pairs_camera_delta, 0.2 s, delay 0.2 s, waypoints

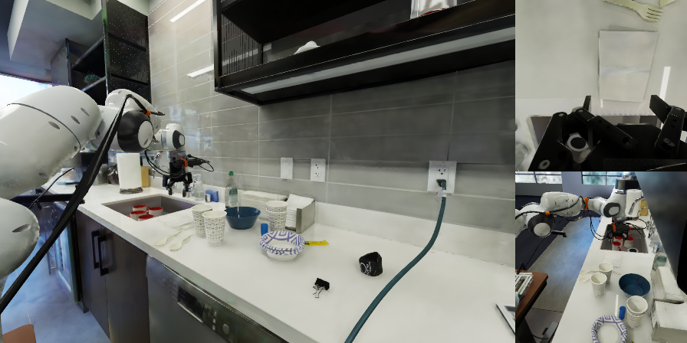R -401 113 1004, 1 99 13, -60 11 -79, 84. Camera 347, 0 -99 -10

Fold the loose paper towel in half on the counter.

position x=-6 y=+0 z=-16 rotation rx=-2.2 ry=+1.3 rz=+1.3 grip=-1
